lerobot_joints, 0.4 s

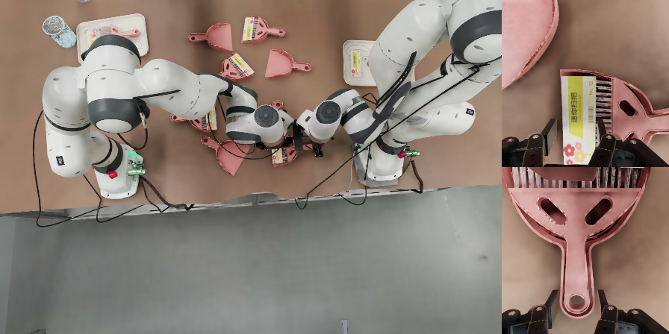R joints -20 10 94 -172 -43 162 26, 9 -265 19, 1 -9 -100, 100 3 1, 48. L joints -83 32 -7 -117 9 158 -95, 7 -106 26, 0 -15 -99, -1 -99 15, 51. Camera -315 8 1161, 22 -1 -98, -7 -100 -1
{"right_j1.pos": -20.1, "right_j2.pos": 10.2, "right_j3.pos": 94.4, "right_j4.pos": -172.4, "right_j5.pos": -43.3, "right_j6.pos": 162.2, "right_j7.pos": 26.1, "right_grip.pos": 54, "left_j1.pos": -82.5, "left_j2.pos": 32.4, "left_j3.pos": -6.7, "left_j4.pos": -117.0, "left_j5.pos": 8.8, "left_j6.pos": 157.9, "left_j7.pos": -95.0, "left_grip.pos": 57}

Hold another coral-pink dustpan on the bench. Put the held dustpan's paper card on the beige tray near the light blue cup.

{"right_j1.pos": -20.8, "right_j2.pos": 10.4, "right_j3.pos": 94.8, "right_j4.pos": -172.6, "right_j5.pos": -43.6, "right_j6.pos": 162.2, "right_j7.pos": 26.2, "right_grip.pos": 0, "left_j1.pos": -82.8, "left_j2.pos": 33.8, "left_j3.pos": -6.3, "left_j4.pos": -116.5, "left_j5.pos": 9.1, "left_j6.pos": 159.0, "left_j7.pos": -95.5, "left_grip.pos": 57}
